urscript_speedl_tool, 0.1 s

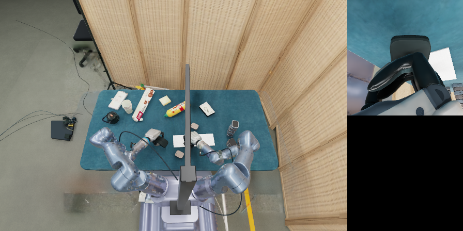R 89 1204 502, -51 82 -28, -48 0 88, 50, tips -24 94 114, -40 136 132, -35 80 77, -48 80 63, -63 77 56. L -105 1186 517, 52 81 -28, 46 0 89, 46, tips 13 97 109, 33 139 133, 34 76 83, 44 79 65, 61 78 58. Camera 1266, -1 85 53, 100 1 0

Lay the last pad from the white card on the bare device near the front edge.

speedl(in_tool([0.090, -0.022, 0.066, 0.42, -0.03, -0.59]), a=5) # right
rq_move(175) # right
set_thumb([0.000, 0.000, 0.000]) # right
set_index([0.000, 0.000, 0.000]) # right
set_middle([0.000, 0.000, 0.000]) # right
set_ring([0.000, 0.000, 0.000]) # right
set_little([0.000, 0.000, 0.000]) # right
speedl(in_tool([0.000, 0.000, 0.000, 0.00, 0.00, 0.00]), a=5) # left
rq_move(182) # left
set_thumb([0.000, 0.000, 0.000]) # left
set_index([0.000, 0.000, 0.000]) # left
set_middle([0.000, 0.000, 0.000]) # left
set_ring([0.000, 0.000, 0.000]) # left
set_little([0.000, 0.000, 0.000]) # left
